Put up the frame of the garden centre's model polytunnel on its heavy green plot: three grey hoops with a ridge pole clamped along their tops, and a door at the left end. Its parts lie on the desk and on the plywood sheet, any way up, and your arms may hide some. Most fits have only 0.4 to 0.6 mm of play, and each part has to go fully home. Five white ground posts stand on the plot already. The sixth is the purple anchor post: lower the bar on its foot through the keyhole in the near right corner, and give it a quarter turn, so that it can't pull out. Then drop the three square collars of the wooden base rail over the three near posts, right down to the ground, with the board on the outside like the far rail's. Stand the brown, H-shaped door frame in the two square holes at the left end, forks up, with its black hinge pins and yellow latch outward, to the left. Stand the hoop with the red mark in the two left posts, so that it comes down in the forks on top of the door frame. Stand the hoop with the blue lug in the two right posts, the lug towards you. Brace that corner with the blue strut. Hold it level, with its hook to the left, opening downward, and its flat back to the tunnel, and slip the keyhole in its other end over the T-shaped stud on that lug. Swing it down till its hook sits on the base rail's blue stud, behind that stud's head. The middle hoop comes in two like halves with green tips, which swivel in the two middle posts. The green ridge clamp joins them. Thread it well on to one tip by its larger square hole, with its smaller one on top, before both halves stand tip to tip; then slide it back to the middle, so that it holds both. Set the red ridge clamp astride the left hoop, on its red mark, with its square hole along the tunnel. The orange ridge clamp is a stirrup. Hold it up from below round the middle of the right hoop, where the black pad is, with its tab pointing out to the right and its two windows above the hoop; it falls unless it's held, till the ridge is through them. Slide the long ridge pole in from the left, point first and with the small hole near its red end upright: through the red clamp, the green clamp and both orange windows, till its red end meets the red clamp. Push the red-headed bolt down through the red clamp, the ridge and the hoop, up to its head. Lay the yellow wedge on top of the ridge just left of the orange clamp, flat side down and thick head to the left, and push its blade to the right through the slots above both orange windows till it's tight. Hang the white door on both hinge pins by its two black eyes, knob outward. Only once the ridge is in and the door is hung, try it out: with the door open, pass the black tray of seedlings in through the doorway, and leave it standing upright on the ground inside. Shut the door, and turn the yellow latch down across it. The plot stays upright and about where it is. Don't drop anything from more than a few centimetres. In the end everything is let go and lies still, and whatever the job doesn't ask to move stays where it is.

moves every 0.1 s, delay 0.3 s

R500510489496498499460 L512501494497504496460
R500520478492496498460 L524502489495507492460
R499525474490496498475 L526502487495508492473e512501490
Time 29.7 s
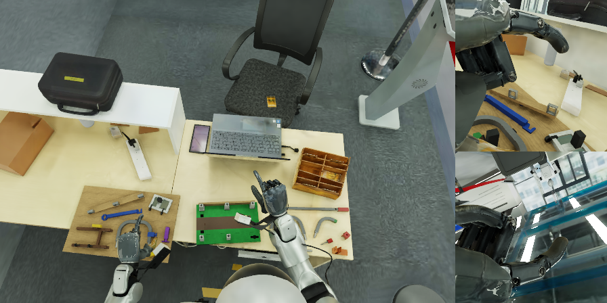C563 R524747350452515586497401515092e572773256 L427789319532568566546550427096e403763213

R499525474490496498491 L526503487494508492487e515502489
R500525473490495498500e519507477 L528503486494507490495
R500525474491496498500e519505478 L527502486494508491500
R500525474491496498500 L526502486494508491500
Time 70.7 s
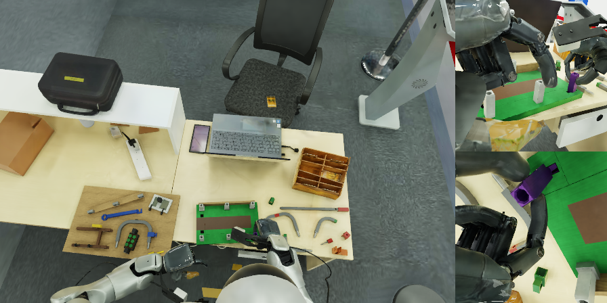C563 R529818319475597494497505600016e566777237 L477796284564576485435543438036e385753252

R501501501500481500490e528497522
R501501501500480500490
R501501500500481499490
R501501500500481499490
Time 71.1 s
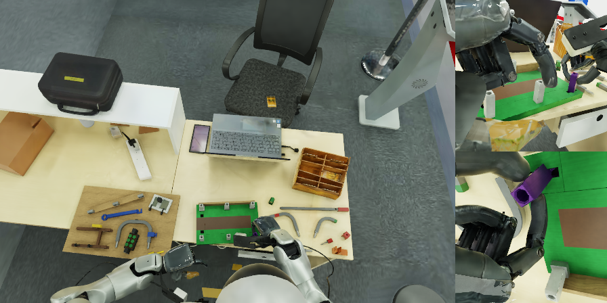C563 R529818319477597488469505595016e577777244 L477796284564576485435543438036e385753252

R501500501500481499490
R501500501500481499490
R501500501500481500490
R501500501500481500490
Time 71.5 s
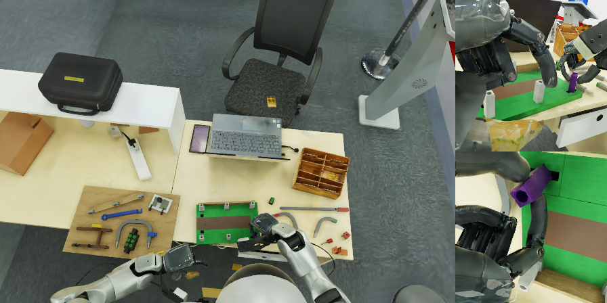C563 R529818319482597482443505582016e585774253 L477796284564576485435543438036e385753252

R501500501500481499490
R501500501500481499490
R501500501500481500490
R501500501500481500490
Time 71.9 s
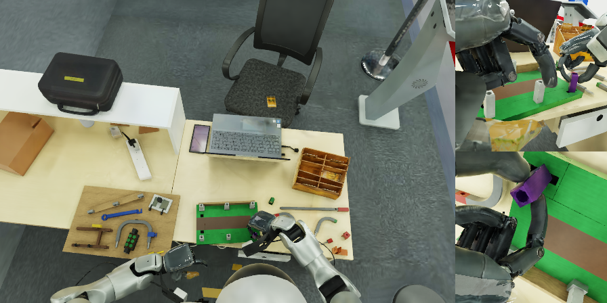C563 R529818319488597477422505563015e589769263 L477796284564576485435543438036e385753252

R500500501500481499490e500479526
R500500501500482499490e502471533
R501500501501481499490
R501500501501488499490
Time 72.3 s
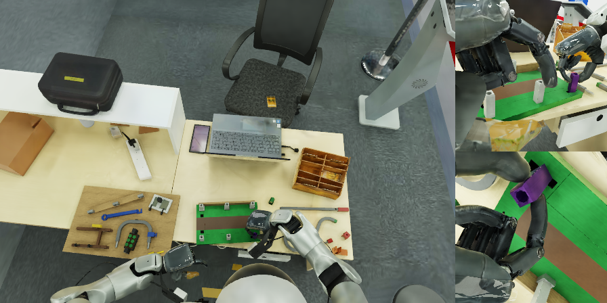C563 R529818319494597474408505538015e590763272 L477796284564576485435543438036e385753252

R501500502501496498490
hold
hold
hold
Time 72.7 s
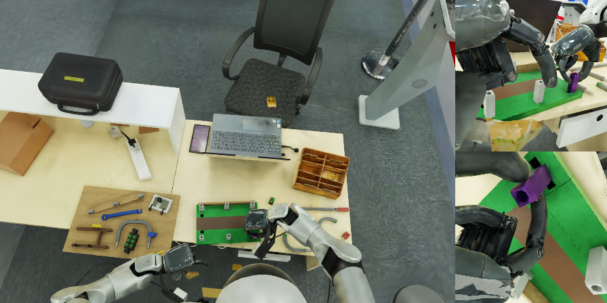C563 R529818319500597474402505519015e590752284 L477796284564576485435543438036e385753252

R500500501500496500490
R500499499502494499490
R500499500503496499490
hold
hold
